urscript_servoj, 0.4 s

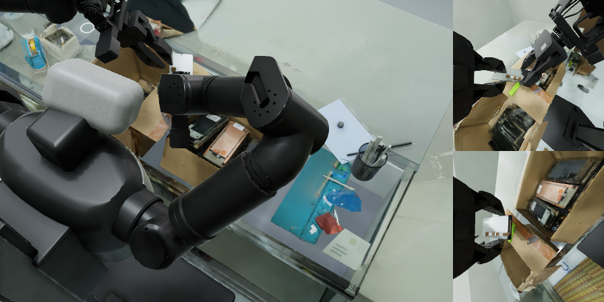R joints 37 -152 -50 -136 27 1 35, 392 50 271, 49 44 -76, -57 81 10, 64. L joints 51 112 69 -131 16 3 -60, 406 101 328, 26 -45 -85, -43 74 -52, 20. Camera -163 -460 1216, 42 27 -87, 54 -84 0
servoj([0.6455, -2.6521, -0.8789, -2.3819, 0.4673, 0.0230, 0.6071]) # right
rq_move(79) # right
servoj([0.8893, 1.9504, 1.2003, -2.2782, 0.2736, 0.0438, -1.0395]) # left
rq_move(199) # left

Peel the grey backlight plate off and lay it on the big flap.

rq_move(112) # right
servoj([0.8911, 2.1827, 1.2214, -2.0877, 0.4251, 0.0736, -1.1914]) # left
rq_move(126) # left
